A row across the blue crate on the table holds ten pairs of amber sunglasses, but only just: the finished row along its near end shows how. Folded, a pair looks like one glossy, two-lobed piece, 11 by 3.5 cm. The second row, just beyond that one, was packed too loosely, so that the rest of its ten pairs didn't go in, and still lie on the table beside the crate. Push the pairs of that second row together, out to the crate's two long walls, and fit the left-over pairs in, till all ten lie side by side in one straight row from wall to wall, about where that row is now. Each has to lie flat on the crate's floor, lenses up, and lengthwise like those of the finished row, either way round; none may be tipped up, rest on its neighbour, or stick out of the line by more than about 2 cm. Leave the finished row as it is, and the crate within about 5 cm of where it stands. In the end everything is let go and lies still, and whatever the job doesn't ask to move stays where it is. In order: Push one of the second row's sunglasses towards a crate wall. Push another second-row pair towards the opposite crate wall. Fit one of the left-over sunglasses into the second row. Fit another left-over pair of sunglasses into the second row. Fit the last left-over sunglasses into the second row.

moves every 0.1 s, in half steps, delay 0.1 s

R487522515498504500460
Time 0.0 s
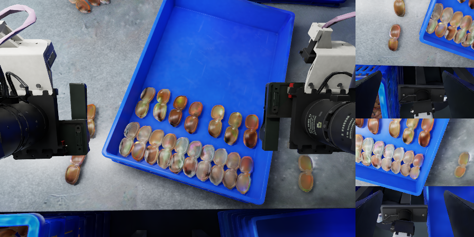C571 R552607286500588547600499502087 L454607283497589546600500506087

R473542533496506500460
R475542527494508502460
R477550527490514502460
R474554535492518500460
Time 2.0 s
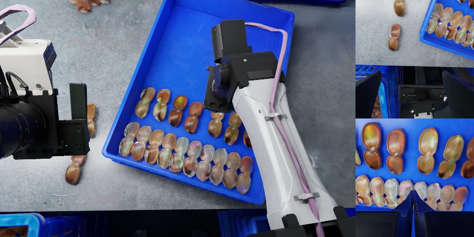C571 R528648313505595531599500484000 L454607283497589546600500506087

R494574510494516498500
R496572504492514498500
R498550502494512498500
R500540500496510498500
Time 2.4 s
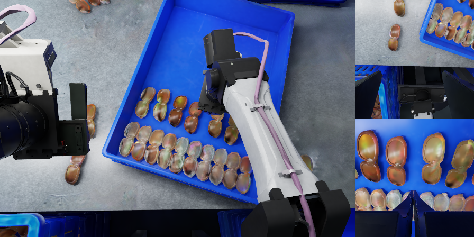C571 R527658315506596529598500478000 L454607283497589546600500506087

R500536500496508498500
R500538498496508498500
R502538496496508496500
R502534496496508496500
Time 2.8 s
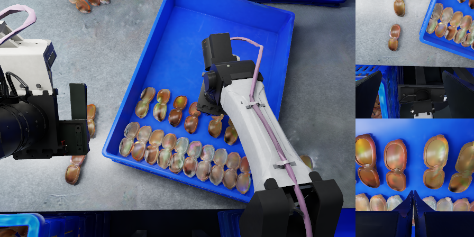C571 R526662315506596527597501476000 L454607283497589546600500506087

R502532496496508496500
R502532498496506498500
R502532496496506498500
R502526496496506496500
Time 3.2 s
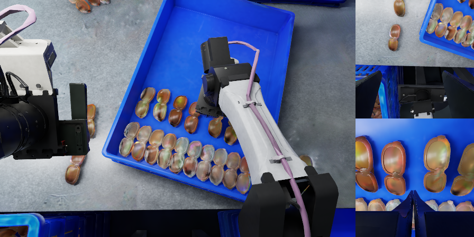C571 R526665315507596526597500475000 L454607283497589546600500506087

R502520496498506498500
R502516496498506498500
R502514496
R502512496
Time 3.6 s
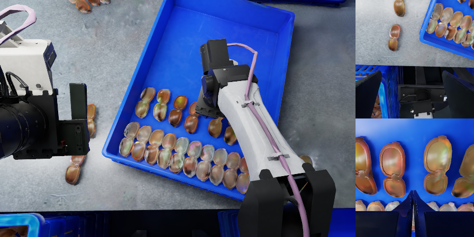C571 R526667315507596526597500474000 L454607283497589546600500506087

R502512498
R502510498
R502508498
hold
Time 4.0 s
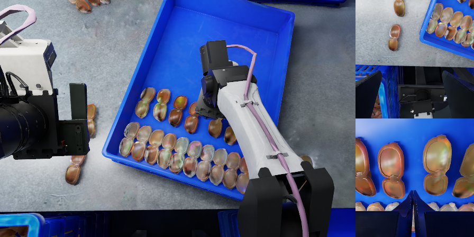C571 R526668315508597525596499472000 L454607283497589546600500506087

hold
hold
hold
R498512500 L490524500498502500469
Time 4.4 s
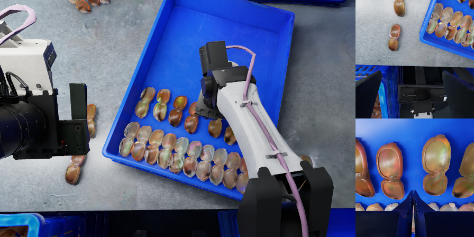C571 R527668314508597525596499472000 L454607283497589546600500506087

R498522500 L478548497496506500469
R500532498 L470564495494510500482
R500534496 L466564490496512500500
R502532496 L470558493500514500500
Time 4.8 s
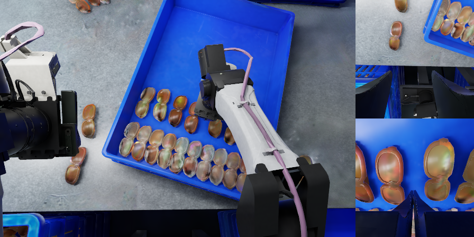C571 R526672315508596526596499472000 L450617283498591541600500505057

R502524496 L470560493500516500500
R500520498 L470562495500516500500
R500516500 L472560495500516500500
R496510500 L472562495498518500500
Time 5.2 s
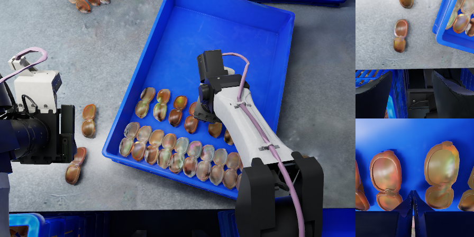C571 R526676315508596525596499472000 L445630282500593537600500500057

R492504500 L472564495498518500500
R488500503 L474566497498516500500
R478500509 L476572499496516500500
R469496515 L480578501494516498500
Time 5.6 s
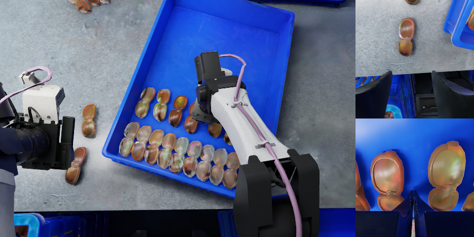C571 R525678314509597524596498472000 L440641280501594535600501494057

R465492520 L482580499494514498500
R457490524 L486580499494514498500
R455490524 L490572500494514498500
R455492524 L494564500496512498500
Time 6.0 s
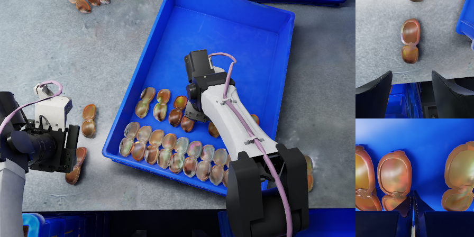C571 R520678316509597524596497473000 L437655280502595531599501488057

R461490522 L496554500496510498500
R473490519 L496534500498506498500
R475492517 L496528502500506498500
R473490517 L496526504
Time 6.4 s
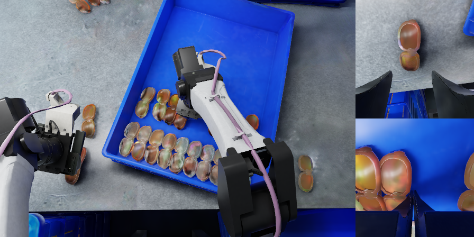C571 R515678318510597524596497473000 L436663280504596528599501483057

R471492517 L498526502500504498500
R471490517 L498524500
R475492515 L498522502498504498500
R475490515 L498522504
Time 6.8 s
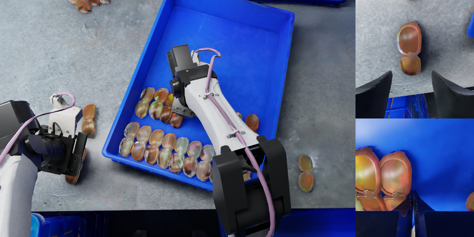C571 R512678319510597524596497472000 L436667279504596527598501482057

R475490515 L498522502
R477492515 L498518502
R483492513 L498512502
R487490511 L498506504
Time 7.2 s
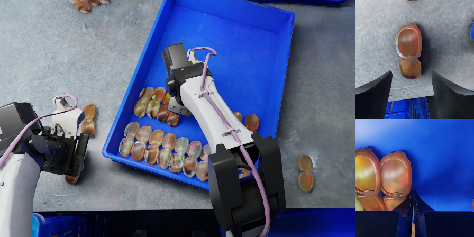C571 R510678320510597524596497472000 L436669279505596526598500481057

R490492510 L498504502
R490492510 L498504504
R490492510 L498504504
R490492508 L498504502
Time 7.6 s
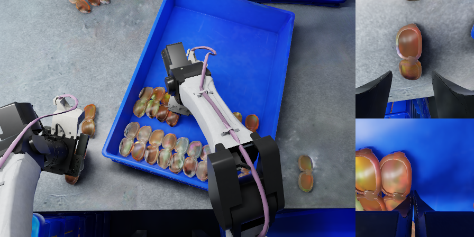C571 R509678320510597524596497472000 L436670280505596526598501481057

R492492506
R494492506
R494492506
R494492504
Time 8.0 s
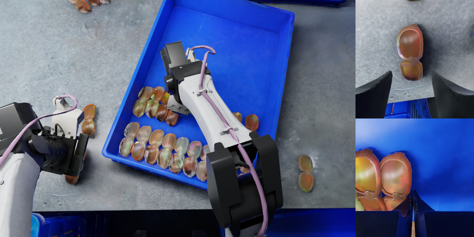C571 R509678320510597524596497472000 L436670280505596526598500481057

R496494504
R496496502
R496496502
R496496502
R496496502
R496496502
R496496502
R496496502
R496496502
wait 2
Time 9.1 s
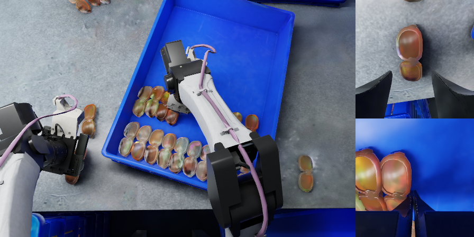C571 R509677321510596525596497472000 L436670280505596527598500481057

hold
R520494493 L498512500
R541488488 L494524502500498500500
R565488481 L496538498
R585488472 L500544496
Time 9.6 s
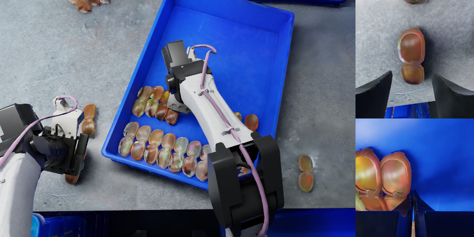C571 R509677321507597525596500472000 L435673280505596528598501481057

R603492471498498492500 L502538496
R609498469498496490500 L502532496
R608502465497496488500 L502516498
R606502461497494488500 L502506498
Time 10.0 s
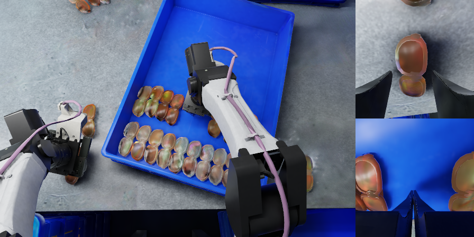C571 R520676319505596526595503470000 L435679280505596527598500481057

R582500468496494490500
R574500467496494490500
R568502467496494490500
R570502465496496490500
